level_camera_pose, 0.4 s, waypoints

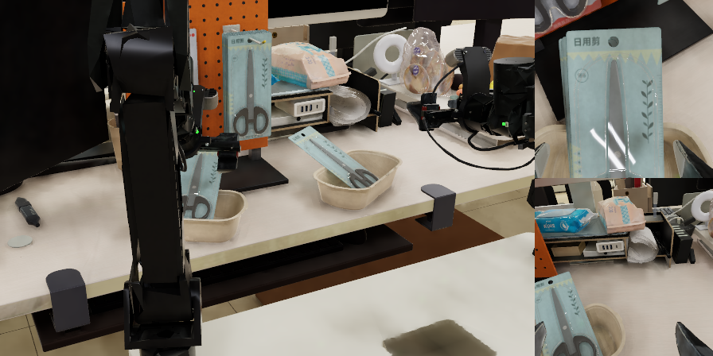R 278 347 1100, -48 13 87, 88 10 47, 88. L -121 418 999, 5 72 69, 100 0 -8, 89. Camera 517, 0 40 92, 100 0 0
R570587525452513587588510547088 L470605500505572569600500492089

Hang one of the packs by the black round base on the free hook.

R570587525452513587588510547089 L471610502507572569600499491089
